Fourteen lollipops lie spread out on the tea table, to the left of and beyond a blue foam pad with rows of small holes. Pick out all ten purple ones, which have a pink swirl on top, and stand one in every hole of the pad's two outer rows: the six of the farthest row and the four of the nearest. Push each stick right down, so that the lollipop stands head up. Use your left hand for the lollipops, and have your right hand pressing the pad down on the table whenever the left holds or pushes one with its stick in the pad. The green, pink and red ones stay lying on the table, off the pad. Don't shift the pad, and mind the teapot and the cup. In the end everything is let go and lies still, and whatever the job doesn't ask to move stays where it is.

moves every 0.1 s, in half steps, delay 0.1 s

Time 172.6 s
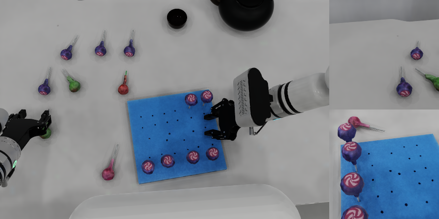C571 R523689307442581502502499600031e595598264 L427682314503571570600500496046e398592221

R506506496 L503520572
R504506496 L507524581
R506506496 L508526567
R506506496 L511522551e530524534
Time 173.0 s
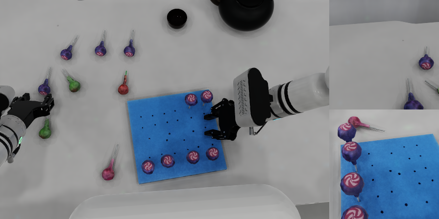C571 R523689307442581502502499600031e595598264 L426687328503571570600500496046e401595232

R506506496 L508518531500502500488e525522516
R506506496 L507514518500500498488
R506506496 L503508508500500498470
R506506496 L502502504500500500476
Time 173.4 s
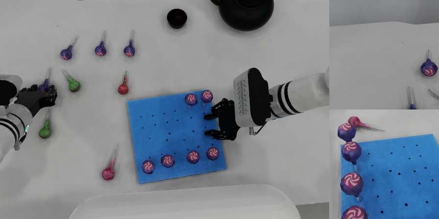C571 R523689307442581502502499600031e595598264 L427690332503571570600500495031e405598235

R506506496 L500500502500500500485
R506506496 L500500502500500500490
R506506496 L500500502500500500490
R506506496 L500500502500500500490
R506506496
R506506496
R506506496
R506506496
R506506496
R506506496
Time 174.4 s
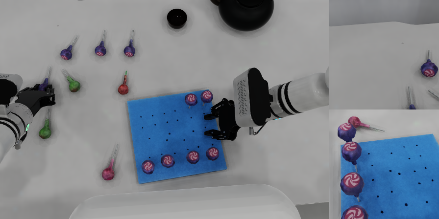C571 R523689307442581502502499600031e595598264 L427690333504571570600500495022e405598236

R506506496
R506506496
R506506496 L506476496
R506506496 L512452493
R506506496 L535432486497492480490
R506506496 L554428477493482459490
R506506496 L576436471483476447490
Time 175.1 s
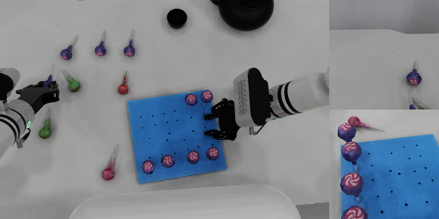C571 R523689307442581502502499600031e595598264 L435680331509571569599488499022e400593236

R506506496 L584446469476474440490e480472503
R506506496 L594456474468472440490e490474523
R506506496 L596466474460468439490
R506506496 L594474476451466447490
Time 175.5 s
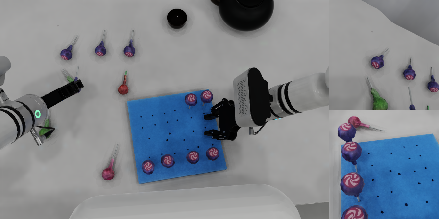C571 R523689307442581502502499600031e595598264 L456670324531577556579446530022e397587241

R506506496 L591476480447464452490
R506506496 L589480486447460458490e537516552
R506506496 L587486486444456460490e549534543
R506506496 L594496476440450462490
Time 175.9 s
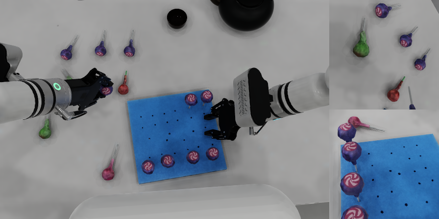C571 R523689307442581502502499600031e595598264 L471666321541582539550444566022e401585251

R506506496 L591498480440448466490
R506506496 L593498486444448470490
R506506496 L591502486446446472490
R506506496 L585508487454452475490
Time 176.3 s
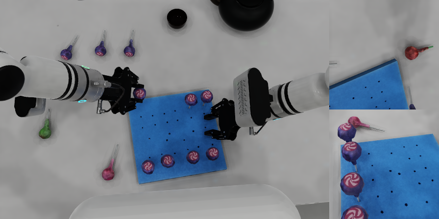C571 R523689307442581502502499600031e595598264 L489666318550584522504472596022e412591260

R506506496 L577514491459456479490e559534512
R506506496 L561520494473468486490e552532505
R506506496 L553524493485482491490
R506506496 L532524498492492495490
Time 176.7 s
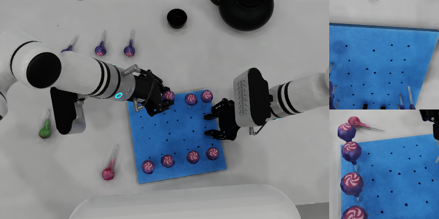C571 R523689307442581502502499600031e595598264 L502669317555582516474498597022e423596263

R506506496 L520522499
R506506496 L508514501
R506506496 L504510498
R506506496 L500506500
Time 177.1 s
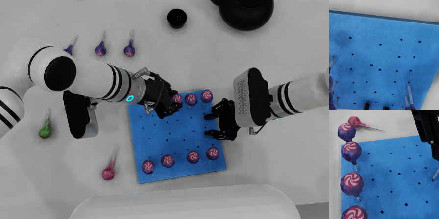C571 R523689307442581502502499600031e595598264 L506672317556581516472501596022e427598263

R506506496
R506506496
R506506496
R504506496
R506506496
R506506496
R506506496
R506506496 L498502500
R506506496 L498506502
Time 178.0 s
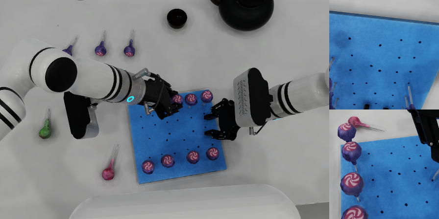C571 R523689307442581502502499600031e595598264 L506673317556581516472500596023e427598263

R506506496 L498506502
R506506496 L500504500
R506506496 L502502500
R506506496 L500504500
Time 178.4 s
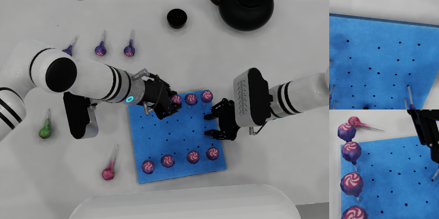C571 R523689307442581502502499600031e595598264 L505674317556582516472500596023e427598263

R506506496
R506506496 L500502498
R506506496 L502504498
R506506496 L502504500
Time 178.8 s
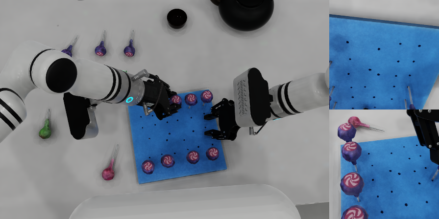C571 R523689307442581502502499600031e595598264 L505675317556582516472500596023e427598262

R506506496 L500504500
R506506496
R506506496 L500504500
R506506496 L502506500
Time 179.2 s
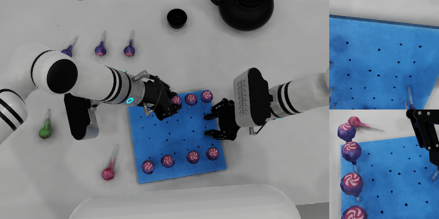C571 R523689307442581502502499600031e595598264 L505675317556581516472500596023e428599262

R506506496 L500508500
R506506496 L500508500
R506506496 L500508500
R506506496 L500506500
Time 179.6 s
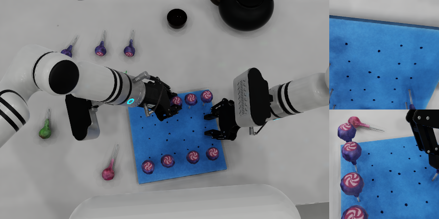C571 R523689307442581502502499600031e595598264 L506677317556581516472500596023e428599262

R506506496
R506506496
R506506496
R506506496
R506506496
R506506496
R506506496
R506506496
R506506496 L500500500500500500516
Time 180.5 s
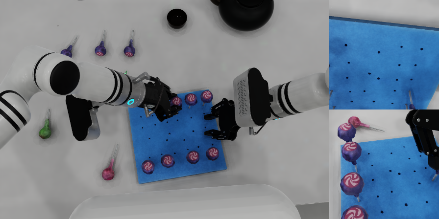C571 R523689307442581502502499600031e595598264 L506677317556581516472500596023e428599262

R506506496 L500500500500500500516
R506506496 L492486497500500500512
R506506496 L482474497
R506506496 L466466504509514513500
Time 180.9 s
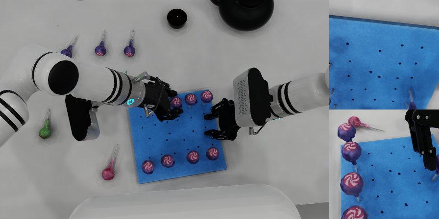C571 R523689307442581502502499600031e595598264 L505675317556581516473501596037e427598263

R506506496 L455464509519528523500
R506506496 L455466521530544534509
R506506496 L450474525537554543509
R506506496 L454482531539558547506
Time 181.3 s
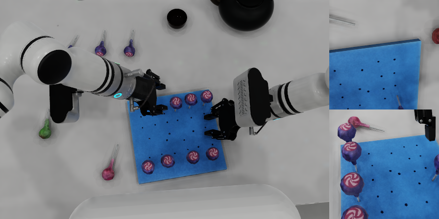C571 R523689307442581502502499600031e595598264 L497670318544588517497483598042e424592267

R506506496 L456490533539558547500
R506506496 L460496535539558547500
R506506496 L464500536539558547500
R506506496 L466504536539558545500e512498507
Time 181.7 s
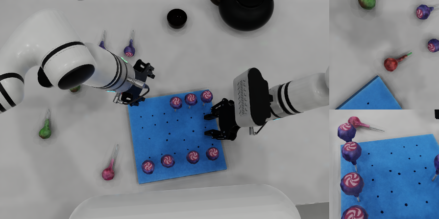C571 R523689307442581502502499600031e595598264 L488669324522593528546465581045e425585273

R506506496 L468506536539558545500e508506499
R506506496 L470516530537556544500
R506506496 L474518530537558544500
R506506496 L478520533539558543500
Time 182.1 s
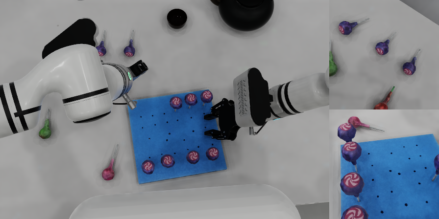C571 R523689307442581502502499600031e595598264 L480672331508588547585470543045e427585273

R506506496 L478524533539558543500
R506506496 L482530525532550538500
R506506496 L487532521528544534500e494548462
R506506496 L495530512519528521500e495552456
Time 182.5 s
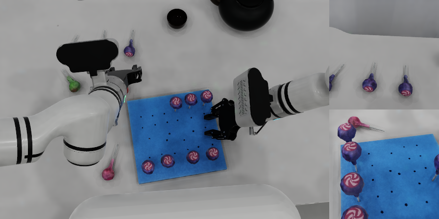C571 R523689307442581502502499600031e595598264 L476677338505575566600493500045e426589271

R506506496 L496532498507512509500
R506506496 L502516498502506502500
R506506496 L500506498
R506506496
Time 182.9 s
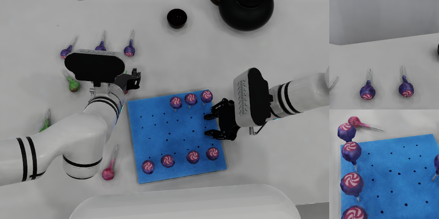C571 R523689307442581502502499600031e595598264 L475681339507571570600500490045e426595266

R506506496
R506506496
R506506496
R506506496
R506506496
R506506496 L502506524
R506506496 L507512551
R506506496 L514518569e548512509
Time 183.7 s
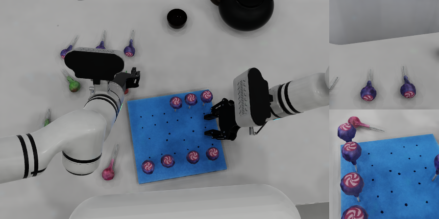C571 R523689307442581502502499600031e595598264 L474683342506571570600500490045e428595266

R506506496 L521526574e562516508
R506506496 L519532553
R506506496 L521524539
R506506496 L518518525500502498489
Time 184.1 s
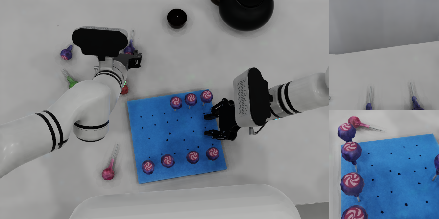C571 R523689307442581502502499600031e595598264 L475688356506571570600501490045e438597268

R506506496 L513512515500500498489
R506506496 L512506505500500498470
R506506496 L510500503500500500476
R506506496 L506498502500500500485
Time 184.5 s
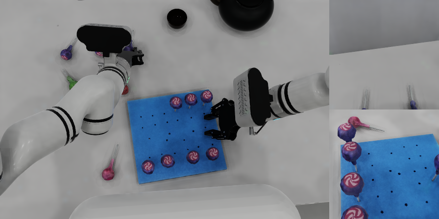C571 R523689307442581502502499600031e595598264 L477690358507571570600500490025e443597269

R506506496 L504498500500500500490
R506506496 L502498500500500500490
R506506496 L502498500500500500490
R506506496
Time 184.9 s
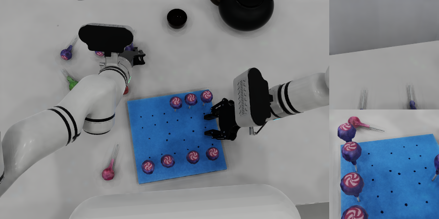C571 R523689307442581502502499600031e595598264 L477690358507571570600500490023e442597269

R506506496
R506506496
R506506496
R506506496
R506506496
R506506496
R506506496
R506506496 L500476494498498496490
R506506496 L501454486497496492490
R506506496 L494440470486482471490
R506506496 L489436455473470452490
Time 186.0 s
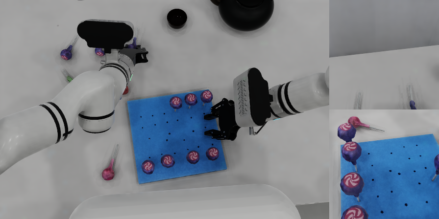C571 R523689307442581502502499600031e595598264 L480684355510573568599493492023e437594270

R506506496 L490440445462462443490
R506506496 L492448437454458443490
R506506496 L500458434447452444490e447474487
R506506496 L504466436445448448490e463492484
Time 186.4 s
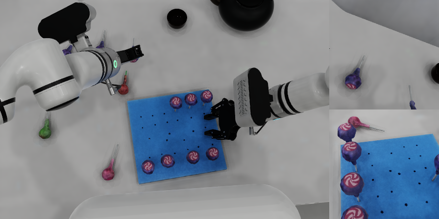C571 R523689307442581502502499600031e595598264 L481672343526583550587457526023e421585271

R506506496 L512480433443444454490
R506506496 L516484435443444458490
R506506496 L522486439444442460490
R506506496 L522490441444436464490
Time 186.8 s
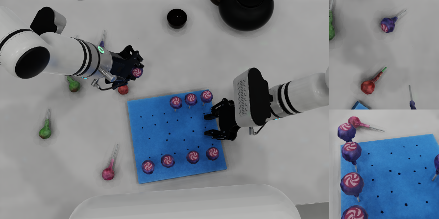C571 R523689307442581502502499600031e595598264 L485666329540588526545456578023e417585268

R506506496 L530498442446436466490
R506506496 L538502444448436467490e506540474
R506506496 L539512452454440471490e510546469
R506506496 L541518461462446473490
